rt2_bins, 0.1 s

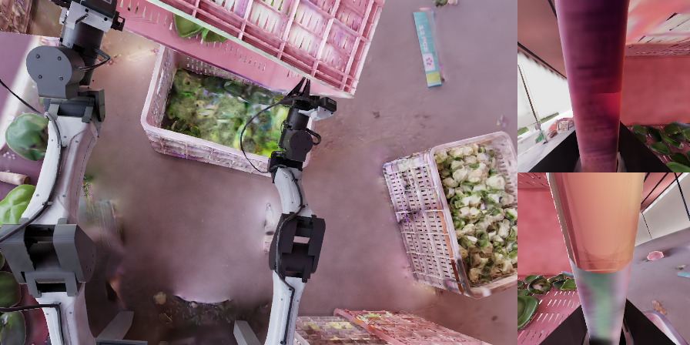R 726 -199 129, 94 -11 32, 2 -92 -39, 15. L 687 233 392, 86 -19 48, 1 -92 -38, 15. Camera 302 32 850, 21 -17 -96, 13 -97 20

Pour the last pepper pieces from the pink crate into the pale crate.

0 125 129 131 127 123 126 255 125 130 128 127 123 125 255
